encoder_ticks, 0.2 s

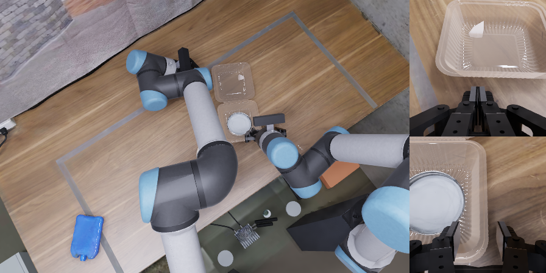R joints -172 -75 142 -182 -107 31, 445 -124 57, 45 -23 -86, -45 -89 0, 36. L joints -201 -30 59 -112 -140 99, 719 -87 33, -35 -68 -65, -89 45 0, 1. Camera 238 248 1252, 24 -16 -96, -57 -82 0
92,1196,3659,-27,834,2402,36,-241,1704,2720,773,461,3171,1

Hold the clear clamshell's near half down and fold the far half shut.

89,1206,3659,-34,835,2399,36,-244,1703,2724,769,460,3167,0
